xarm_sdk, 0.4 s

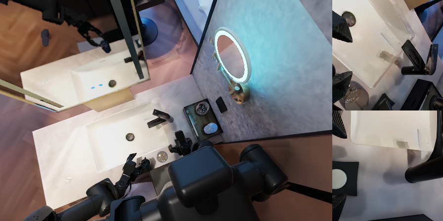R 201 -40 55, 37 5 -93, 3 -100 -4, 95. L 199 210 168, 46 -45 -76, -70 -71 0, 56. Camera 179 51 1207, 22 -8 -97, -36 -93 0
right.set_servo_cartesian([201.3, -40.4, 55.4, -177.4, -21.7, 0.5])
right.set_gripper_position(850)
left.set_servo_cartesian([199.2, 210.4, 168.4, -179.9, -40.2, -44.8])
left.set_gripper_position(502)

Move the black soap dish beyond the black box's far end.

right.set_servo_cartesian([178.3, -64.5, 45.6, -179.9, -19.9, -0.7])
left.set_servo_cartesian([199.2, 210.4, 168.3, -179.9, -40.2, -44.8])
left.set_gripper_position(501)
